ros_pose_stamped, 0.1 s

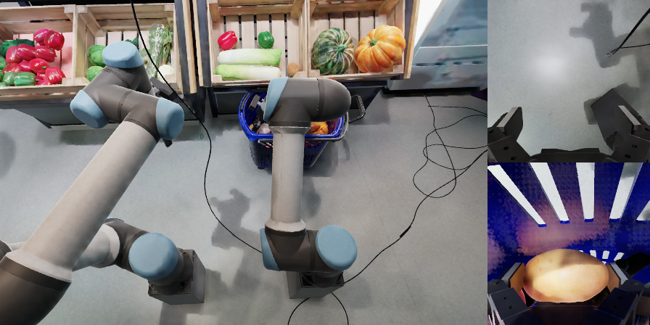R 689 -71 215, 0 41 -91, 93 -33 -15, 76. L 331 252 619, 0 0 -100, -65 -76 0, 85. Camera -200 4 1271, 54 -1 -84, -4 -100 -1
right_pose: {position: {x: 0.6886, y: -0.0708, z: 0.2147}, orientation: {x: -0.807, y: -0.551, z: -0.117, w: 0.174}}
right_gripper: {position: 0.0761}
left_pose: {position: {x: 0.3308, y: 0.2517, z: 0.6191}, orientation: {x: 0.938, y: -0.348, z: 0.003, w: 0.001}}
left_gripper: {position: 0.0850}

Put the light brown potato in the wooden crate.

right_pose: {position: {x: 0.6886, y: -0.0708, z: 0.2297}, orientation: {x: -0.807, y: -0.551, z: -0.117, w: 0.174}}
right_gripper: {position: 0.0360}
left_pose: {position: {x: 0.3308, y: 0.2517, z: 0.6190}, orientation: {x: 0.938, y: -0.348, z: 0.003, w: 0.001}}
